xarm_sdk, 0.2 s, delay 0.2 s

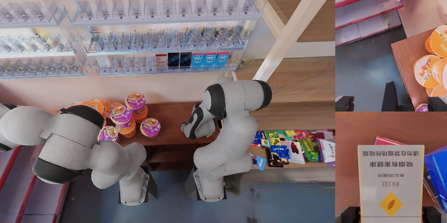R 274 -183 47, -11 0 -99, 1 -100 0, 65. L 174 700 346, 0 0 -100, 94 -35 0, 78. Camera -191 12 1104, 52 -1 -85, -4 -100 -2
right.set_servo_cartesian([274.3, -183.1, 46.8, -180.0, 6.1, 0.7])
right.set_gripper_position(704)
left.set_servo_cartesian([174.2, 700.3, 345.7, 180.0, 0.1, 69.4])
left.set_gripper_position(850)

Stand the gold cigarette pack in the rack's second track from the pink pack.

right.set_servo_cartesian([274.3, -183.0, 46.4, -180.0, 6.1, 0.7])
right.set_gripper_position(644)
left.set_servo_cartesian([174.2, 700.3, 345.6, 180.0, 0.1, 69.4])
